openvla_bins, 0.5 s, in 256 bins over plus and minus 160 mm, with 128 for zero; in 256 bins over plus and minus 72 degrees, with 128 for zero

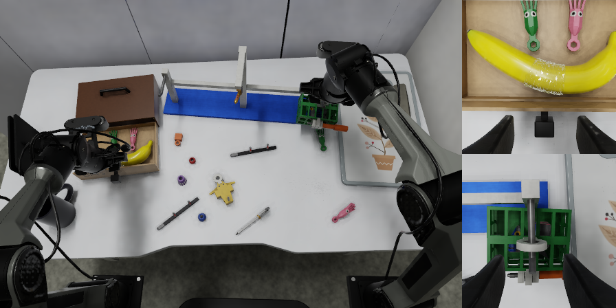R 227 -135 770, 9 3 100, 99 9 -10, 45. L -308 23 808, 1 14 99, 99 -12 1, 50. Camera 844, -4 -40 -92

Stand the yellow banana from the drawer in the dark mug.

128 128 128 128 128 128 118 125 85 117 121 128 128 127
